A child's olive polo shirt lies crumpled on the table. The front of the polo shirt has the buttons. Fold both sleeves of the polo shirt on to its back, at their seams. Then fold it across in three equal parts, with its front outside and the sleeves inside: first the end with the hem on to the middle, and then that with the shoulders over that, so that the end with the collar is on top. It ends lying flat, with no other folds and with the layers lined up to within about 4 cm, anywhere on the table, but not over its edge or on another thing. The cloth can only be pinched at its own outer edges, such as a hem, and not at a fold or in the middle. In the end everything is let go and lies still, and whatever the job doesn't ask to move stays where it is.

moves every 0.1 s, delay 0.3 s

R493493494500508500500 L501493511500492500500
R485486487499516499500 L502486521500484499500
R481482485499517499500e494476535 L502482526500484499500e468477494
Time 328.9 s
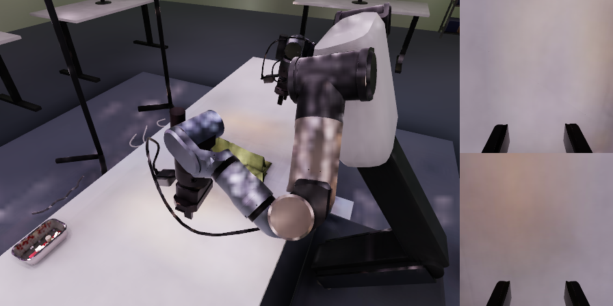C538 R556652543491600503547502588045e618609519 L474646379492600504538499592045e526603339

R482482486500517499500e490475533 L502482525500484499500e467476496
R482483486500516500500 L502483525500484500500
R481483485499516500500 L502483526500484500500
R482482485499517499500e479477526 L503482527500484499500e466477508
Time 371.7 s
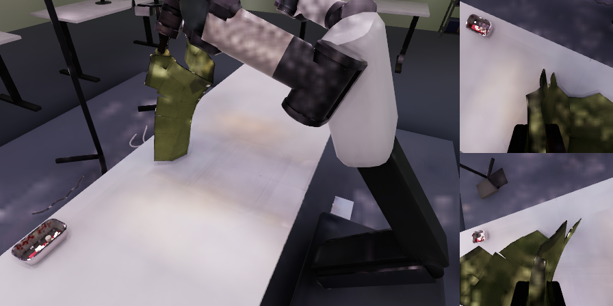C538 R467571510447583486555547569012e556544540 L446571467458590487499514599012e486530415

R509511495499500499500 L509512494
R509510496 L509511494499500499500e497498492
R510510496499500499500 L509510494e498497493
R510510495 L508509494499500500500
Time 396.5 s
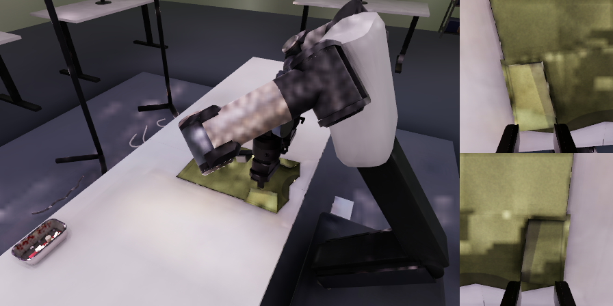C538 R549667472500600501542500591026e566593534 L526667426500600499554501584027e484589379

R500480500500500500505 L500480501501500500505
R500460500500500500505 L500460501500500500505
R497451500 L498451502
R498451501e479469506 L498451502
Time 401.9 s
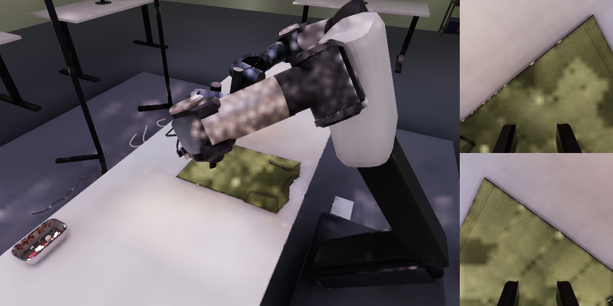C538 R504662496487599502598512517030e560584536 L480663446494600505455492589032e481581380

R488503506499507501500 L488503507501492500500
R488504507500508501500 L487503508502492501500
R487504506500508501500 L486502508502492501500
R487503506500506501500 L487502508501493500500
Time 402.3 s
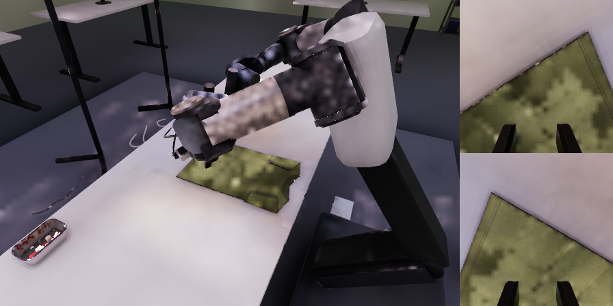C538 R498664499485599503599514505030e558585534 L474665448493600506445491583032e481583383

R488503506500506502500 L487502508501492500500
R488503506499507502500 L487502509502492500500
R487504507499508501500 L487502508502492501500
R487504507500508501500 L486502508501492501500
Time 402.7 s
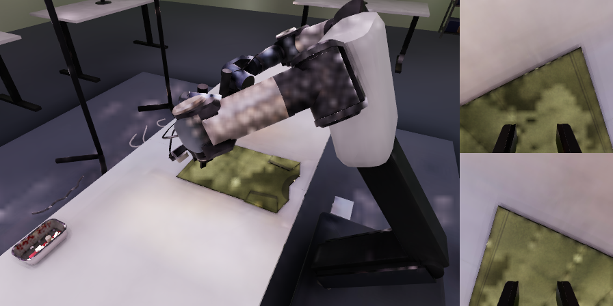C538 R494666501485599504599516495030e556586532 L469666450492599506436490576032e481584385

R488503505500507501500 L487502508501493500500
R488503506500507501500 L488502508502493500496
R488503506500507501500 L488502508502492500500
R489502506500506501500 L488502507501493501500
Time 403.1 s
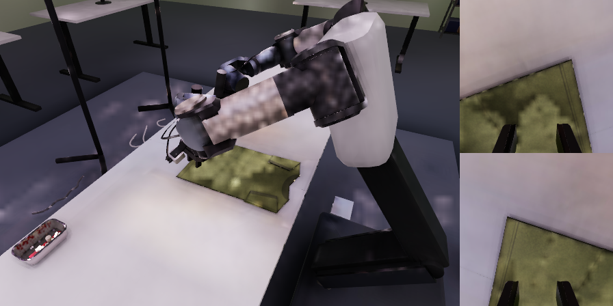C538 R489668504484599505597517484030e554587529 L464668453490599506428489568032e482585388

R490502505500505501500 L489501507501494501500
R491502505500505501500 L491501507501495500500
R491502504500505501500 L491500507501495500500
R493501504500504501500 L493500506501496500500
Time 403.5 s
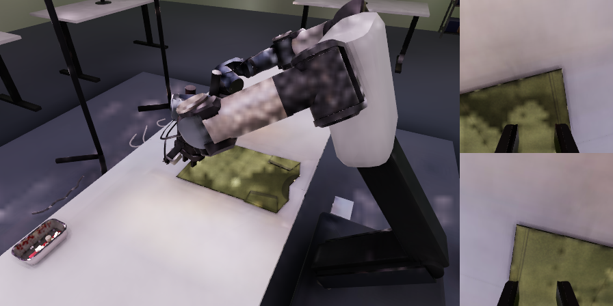C538 R484669506483598507595518475030e552588527 L460669455490599506421488560028e483586391

R494501503500503501500 L494500505501496500500
R494501504500503501500 L494500505501496500500
R494501503500503501500 L494500505501497501500
R494501503500503501500 L494500505501497501500
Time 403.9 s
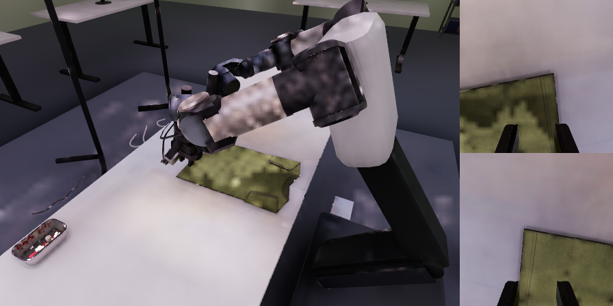C538 R481670507483598507593519469030e550588525 L457670456489599505417488555028e483586394

R495501502 L494500504501497500500
R495501503500502500500 L495499504501497500500
R496501502500502500500 L496499505
R496500501500502501500 L496499505501498500500
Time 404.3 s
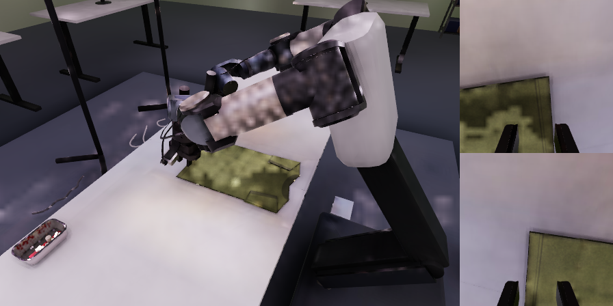C538 R479671508482598508592520465030e549589523 L455671457488599505415487551028e484587396

R497500501500502501500 L496499504
R497500502 L496499504501498500500
R497500502500502500500 L497499504
R497500502 L497499504501498501500
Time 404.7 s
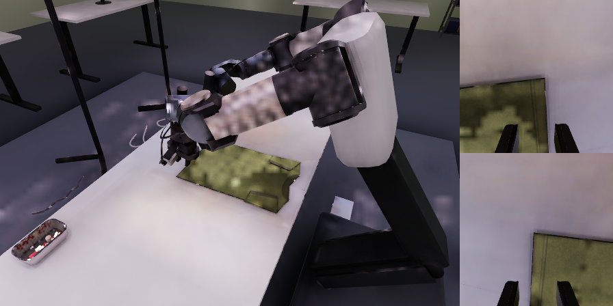C538 R478671509482598508591520463030e548589522 L453671457488599505413487548028e484587398

R497500501 L497499503
R498501501500501501500 L497499503
R497500501 L497499503501499500500
R498501501500501500500 L497499504
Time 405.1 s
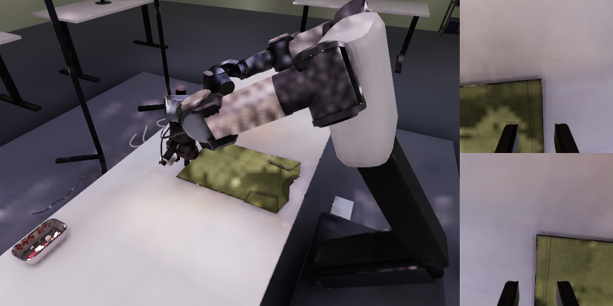C538 R477671510482598509590520461030e548589521 L452672458488599505412487546028e484587399

R498501502500502500500 L497499503501498500500
R497500501 L497499504
R497500501 L497499504
R498500501499501500500 L497499504501499500500
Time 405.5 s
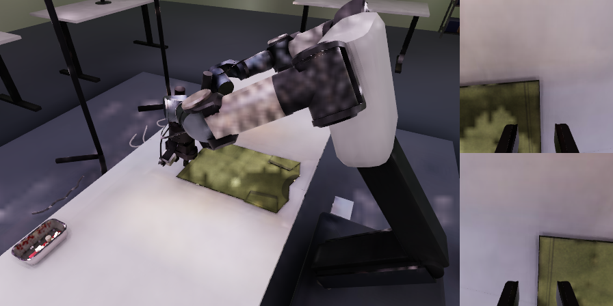C538 R476672510482598509589520459030e547589520 L452672458488599505412487545028e485587399

L498498503
L499498503
L499498503
L499498502
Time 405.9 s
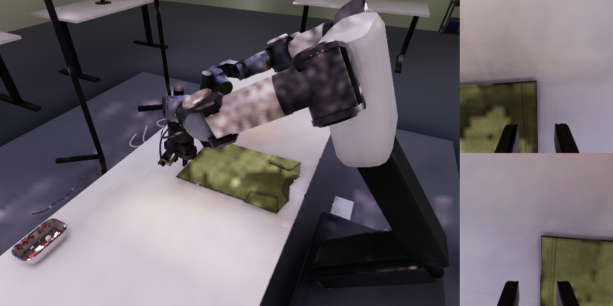C538 R475672511482598509588520458030e547589520 L451672459488599505411487543028e485587400

L499498502
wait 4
R499505500 L499504500
R499508501 L499508500
R501510501 L500510500
R502510501 L501511499
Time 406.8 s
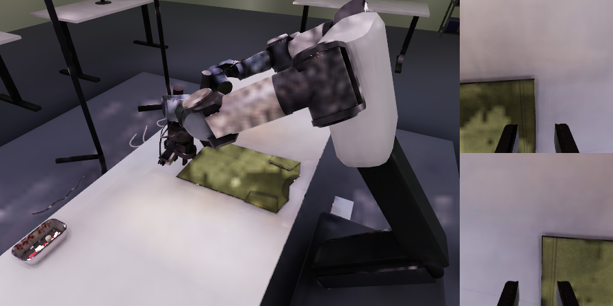C538 R475672511482598509588520457030e547589520 L450672459488599506411486543028e485587401

R502507501 L501508498
R501506501 L501507498
R501507501 L500508498
R501508501 L500509498
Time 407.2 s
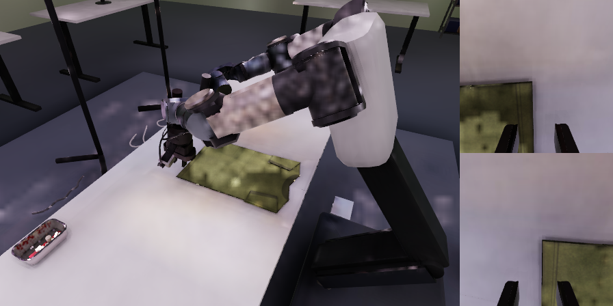C538 R475675511481598508588520457030e546590518 L450675460488599507411486543028e486588402

R501507501 L500508498
R501506501501500500500 L501507499
R502506501 L502507498
R502505501 L502506498
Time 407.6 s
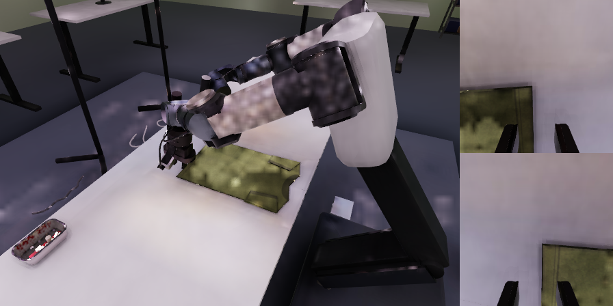C538 R475677511481598508588520457030e546591517 L449677460488599507411486543028e487589404

R502505501 L501505498
R501504500 L501505499
R501505500 L501505499
R501504500 L502505498
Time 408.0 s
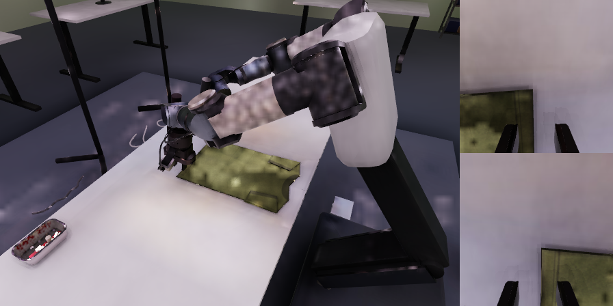C538 R475679511481598509588521457030e546591516 L449679460488599507411486543028e488590405

R501504500 L502505498
R501504501 L501505498
R502504501 L501504499
R502504500 L501504499
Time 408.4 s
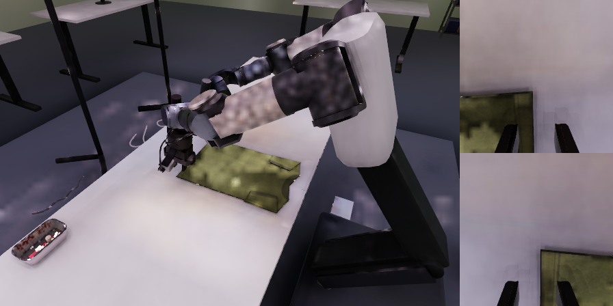C538 R474680511481598509588521457030e545592515 L449680460488599507411486543028e488590405

R502504500 L502504499
R501503500 L501504498
R501503501 L501504498
R501504500 L502505498
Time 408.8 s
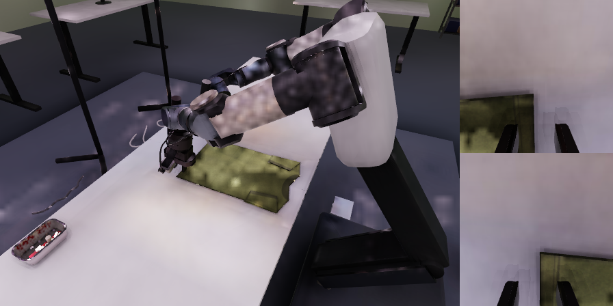C538 R475681511481598509588521457030e545592514 L449681460488599507411486543028e489591406

R501504500 L502505499
R501504500 L502505498
R502503501 L502503498
R502502501501501500469 L502502498499500500472
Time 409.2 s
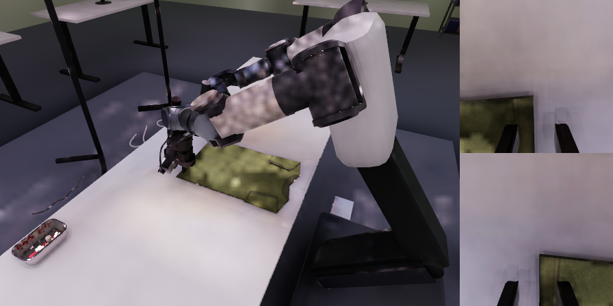C538 R474682511481598509588521457030e545592513 L449682460487599507411486543028e489591406

R502501500501501500469 L501502499499500500472
R502501501500500500482 L501502498500500500485
R501501501500499499488 L501501499500500500489
R501501500500500500488 L499501499500500501489
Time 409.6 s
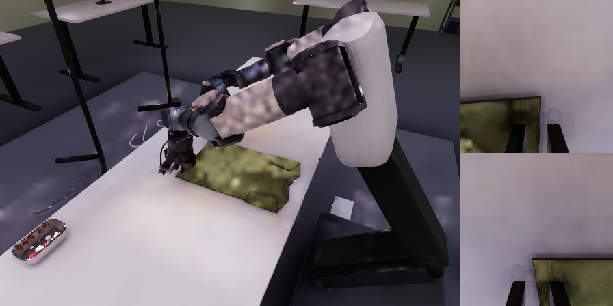C538 R474683511481598509588521457016e545593513 L449682460488599506411486543014e489591407

R500500499500501500488 L499501499500500501489
hold
hold
hold
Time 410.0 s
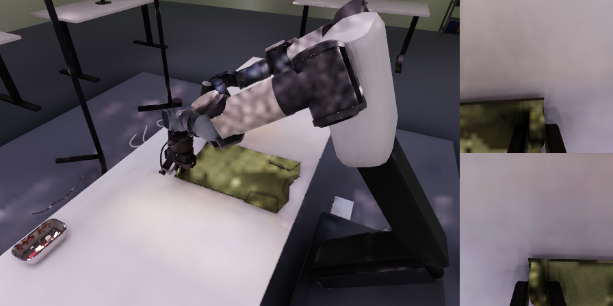C538 R475683511481598509588521457013e545593513 L449683459487599506411486543012e489591406

hold
R506479497500500500507 L505478497500500500507
R511457495 L511456495
R513449495 L513448493
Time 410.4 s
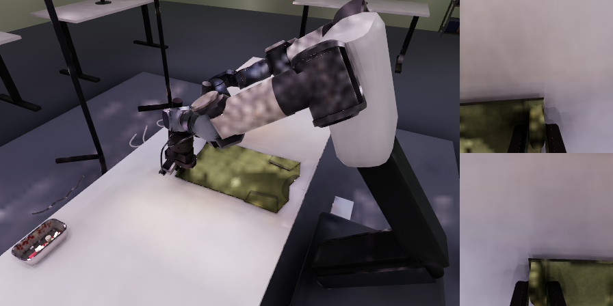C538 R475683512481598510588521457013e546592514 L450683459487599507411485543012e489591405

R515450493 L516449494
R520452490 L521451491
R525453488 L526453489
R531460484 L532459485
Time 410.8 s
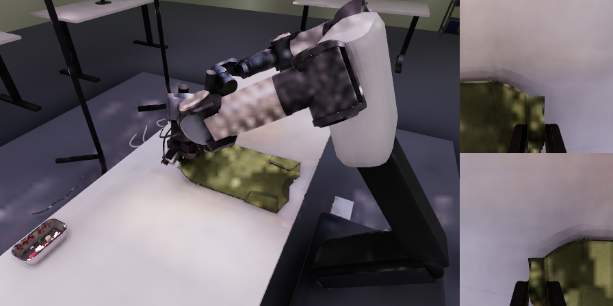C538 R480667509482598510588520456013e550588525 L455667457487599506411486542012e483585394

R535466483 L536464484
R527480487 L527479488e496487486
R516491492 L516490493e498491493
R512495495 L511494494
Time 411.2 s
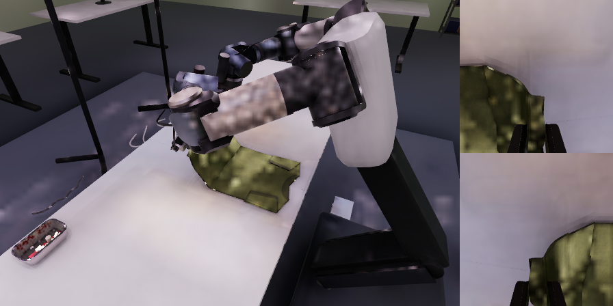C538 R492650503482598510588521457013e556582534 L467650451487599506411486542012e479578384

R512495495 L512494494
R512495495 L513495494
R512495494 L513495494
R512494495 L512495494
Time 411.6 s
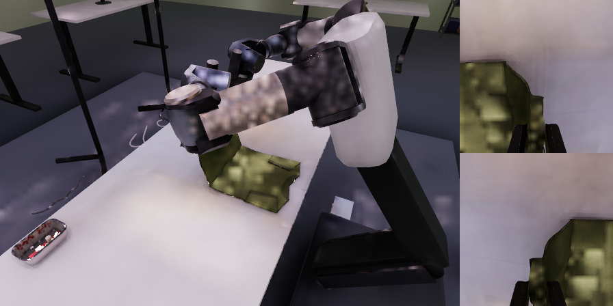C538 R499645500482598509588521457013e559581537 L474645448487599507411485543012e478575380

R507496497 L507497496
R507499497 L507499496
R510501496e503495504 L510501495500500501500
R512503495e503494505 L513502494
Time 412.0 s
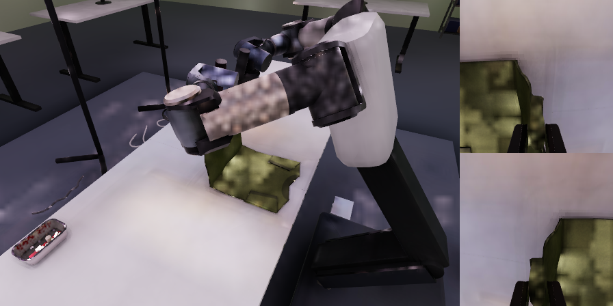C538 R504644497482598509588521457013e561580538 L479643445487599506411486543012e478575378

R512502494 L513503493500500501500
R512502493 L513503493
R513502494 L513503493500500502500
R513503495 L513502493
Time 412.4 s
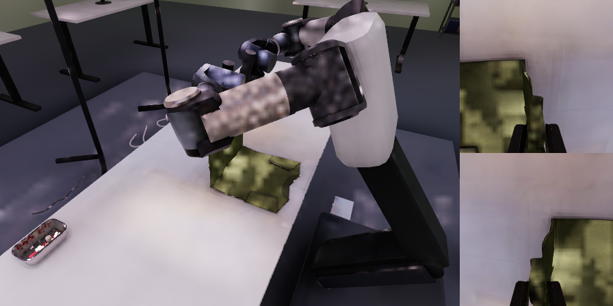C538 R509644495482598510588521457013e561579539 L483644444486599507411485543012e479575376

R508502497 L509502495
R508504497e502496503 L507504496501500501500
R509506496e502497503 L509506495
R510507495500499502500 L512508494501501501500
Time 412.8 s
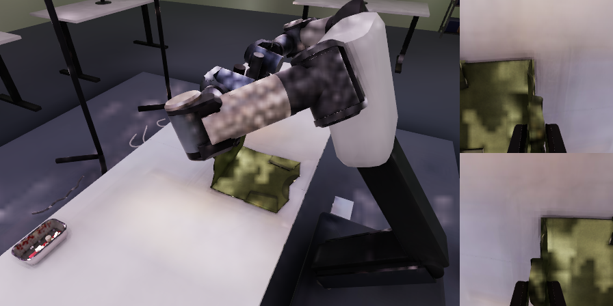C538 R513645493481598509588521457013e563580539 L488645441484598507411483542012e479576375

R510507495 L511508494501501502500
R512508495 L512509494
R511508495 L512509494500500502500e501503501
R511508494501500501500 L513508495e501503502
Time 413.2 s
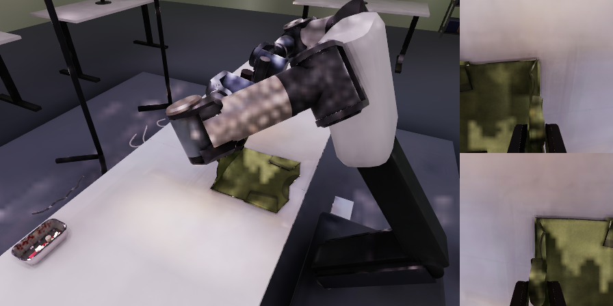C538 R517648491480598510588522457013e564581540 L492647439482598509412480542012e480578374

R508506496 L509505497
R507507496500500501500e500500500 L507506498501500501500
R507509496501500502500e500501500 L508509497502500502500
R508510496501499503500 L511511496501501502500
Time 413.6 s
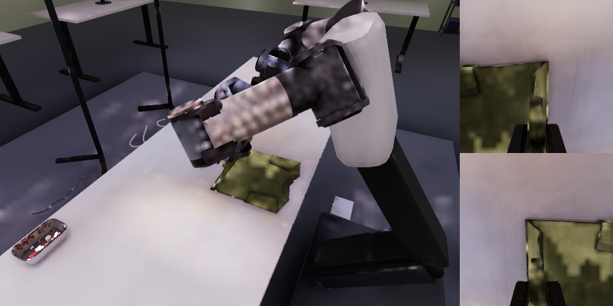C538 R521651489479597510587523457013e565583539 L496650437480598509412478542012e481580374

R508511495501499503500 L511512495501500502500
R509512495501500502500 L510512496501500503500
R509511495501500502500 L510512495
R509511495501500503500 L511511496501501502500e502506502
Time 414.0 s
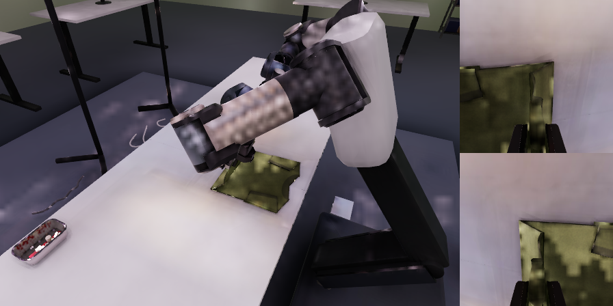C538 R524654488476596512587526458013e566585539 L499654436476597511413474541012e482583373

R507507496 L507507497e500502503
R507508496 L507507498
R506509496500500501500e499503498 L507509499501500501500
R509512496501500501500e500505497 L510512497
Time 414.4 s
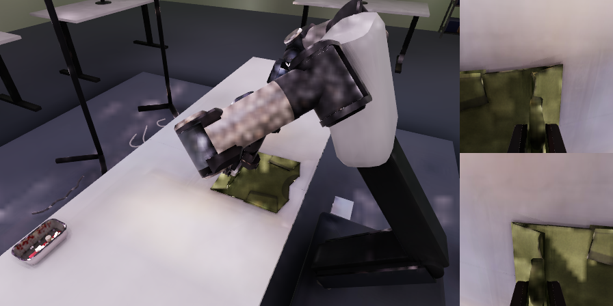C538 R528659486473595513586530458012e568588537 L502659434473596512414471541012e484587373

R507511496 L509512495500500501500
R508512496501500502500 L508511496501500502500
R508512496 L509512495
R510512496 L510512495
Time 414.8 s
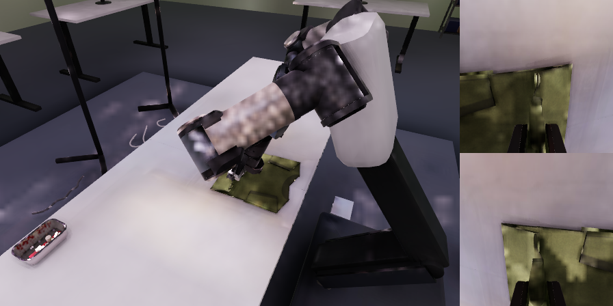C538 R531663485472595514585532458012e568590536 L505662433472595513414469541012e486590373

R508511496500500501500 L509511496500500501500
R504506497500500501515 L506507499500500501516
R502502499500500500515 L503503499500500500516
R499500500500500501510 L500500500500500500510
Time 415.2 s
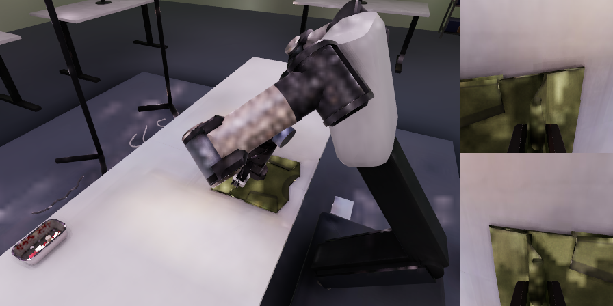C538 R534667483470594515585534459012e570594535 L508667431470594514415467541012e488593373

Le497497503
hold
hold
hold
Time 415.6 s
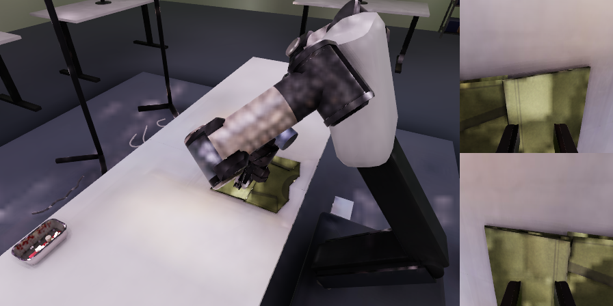C538 R535668483469594515584534459026e571595534 L509668430470594514415466541027e489594373

R499490505500500500505 L501490500498500496505
R499480510500500500505 L503480499496500491505
R496474518 L501474502496500490500
R496475522 L502474501496500490500
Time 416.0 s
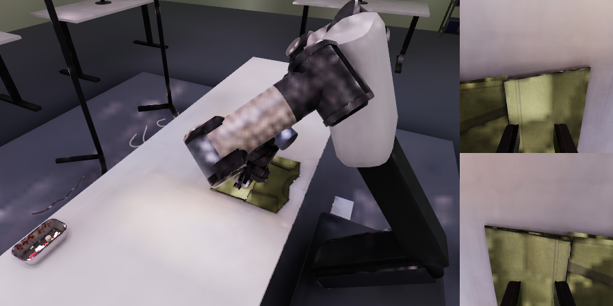C538 R535668483469594515584534459027e571594535 L510668430471595513415468541028e488593374

R494475528 L503474500496500490500
R494475531 L504474499496499490500
R494474537 L505474499496499491500
R494474539 L506475499496500491500
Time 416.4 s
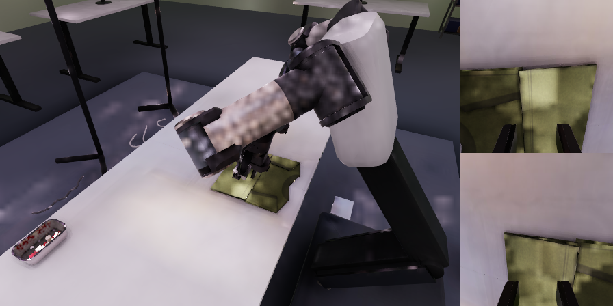C538 R534659491470594515585534459030e573585541 L512658429486599506411485543031e484586374

R495484524 L502485500498500495500e494485503
R497494508 L499494501e496491502
hold
hold
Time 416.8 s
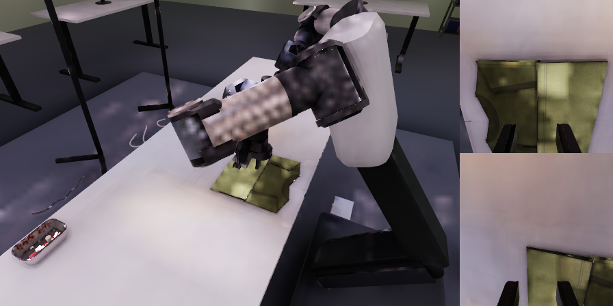C538 R532649505469594515584534459030e580571549 L515649428500600500410500543031e481580374

hold
hold
hold
hold
L503505501500499499500e501504502
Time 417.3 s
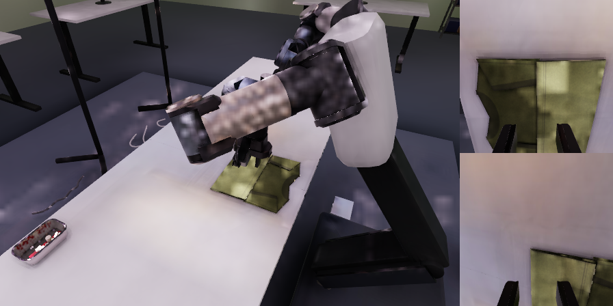C538 R532649505469594515584534459030e581569550 L515648428500600500410500543031e480578375

L514516504501496498500e506517505
L530530507502492496500e513533508
L546539508502490494500e522545510
L557541509503489493500e529550510
L564537510504488492500e535549508
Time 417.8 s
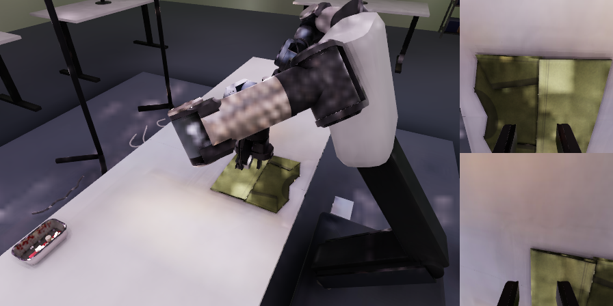C538 R532649505469594515584534459030e581569550 L518652430501600502408501539031e482583376

L563530510504489492500e536543506
L553520508503491493500e532533504
L535511505502494495500e522520502
L515504502501497498500e509508500
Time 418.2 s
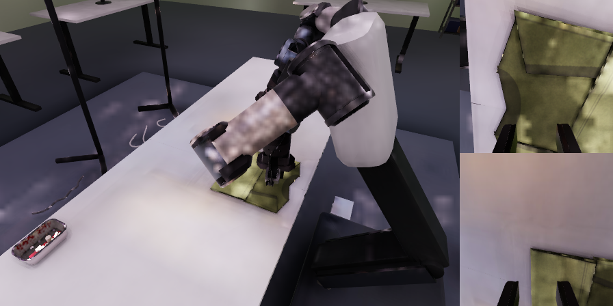C538 R532649505469594515584534459030e581569550 L537666434508599507403506524031e491599379

L504501501
hold
hold
hold
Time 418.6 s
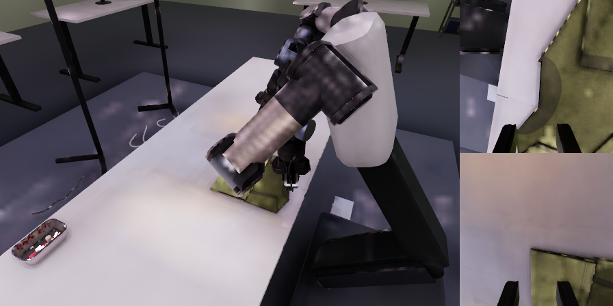C538 R532649505469594515584534459030e581569550 L551672436514598511402512515031e500608380

hold
L500505500500501500494
L500509500500502500494
L500510500
L500509500
L500505500
L500505500500501499500
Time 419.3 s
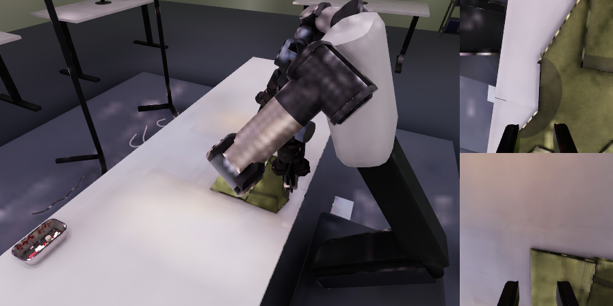C538 R532649505469594515584534459030e581569550 L551674436514598511402512517026e500608381

L500506500500502499500
L499507499
L499506500
L499505500500501500500
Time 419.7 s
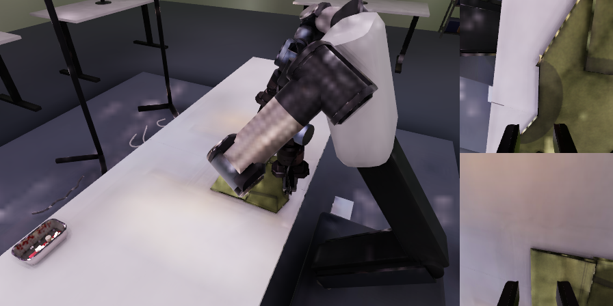C538 R532649505469594515584534459030e581569550 L552676437514598512402512518026e501609380

L500505500
L500504500
L500503500
L501503500501501500500
